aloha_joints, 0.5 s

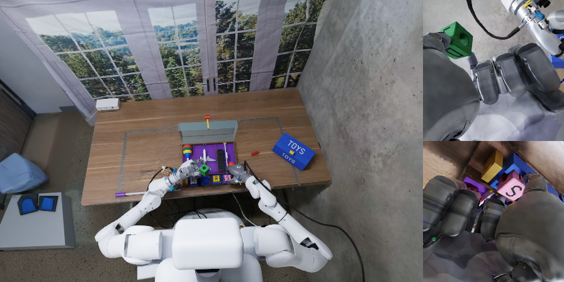R joints -76 -49 -15 -134 -46 -17 34, 407 -111 44, -3 20 -98, -100 -6 1, 40, tips -48 -142 242, -44 -192 243, -15 -141 140, 8 -146 132, 23 -149 128. L joints 52 48 45 -98 -69 -29 -45, 352 36 280, -50 -75 44, 76 -62 -19, 33, tips -63 140 232, -63 182 232, -27 144 136, -6 144 133, 13 147 129. Camera -112 -8 1353, 51 0 -86, 0 -100 0
[0.899, 0.837, 0.789, -1.716, -1.200, -0.507, -0.784, 0.36, -0.063, 0.140, 0.232, -0.063, 0.182, 0.232, -0.027, 0.144, 0.136, -0.006, 0.144, 0.133, 0.013, 0.147, 0.129, -1.331, -0.848, -0.259, -2.332, -0.796, -0.304, 0.589, 0.43, -0.048, -0.142, 0.242, -0.044, -0.192, 0.243, -0.015, -0.141, 0.140, 0.008, -0.146, 0.132, 0.023, -0.149, 0.128]

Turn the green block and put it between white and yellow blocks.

[1.175, 0.928, 0.759, -1.960, -0.976, -0.571, -0.037, 0.00, -0.063, 0.139, 0.232, -0.063, 0.182, 0.232, -0.027, 0.144, 0.136, -0.006, 0.144, 0.133, 0.013, 0.147, 0.129, -1.331, -0.848, -0.260, -2.331, -0.796, -0.303, 0.588, 0.49, -0.048, -0.141, 0.243, -0.045, -0.193, 0.243, -0.015, -0.141, 0.140, 0.008, -0.146, 0.132, 0.023, -0.149, 0.128]
